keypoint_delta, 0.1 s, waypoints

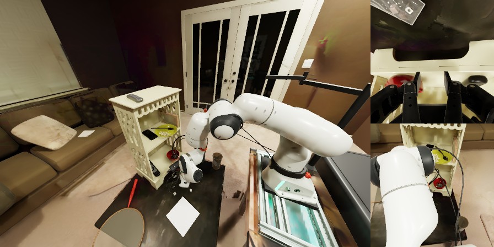R -105 832 620, -46 66 59, -76 6 -65, 42. Camera 967, -2 51 86, 100 4 0

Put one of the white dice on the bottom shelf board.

R519520462487499494496495498
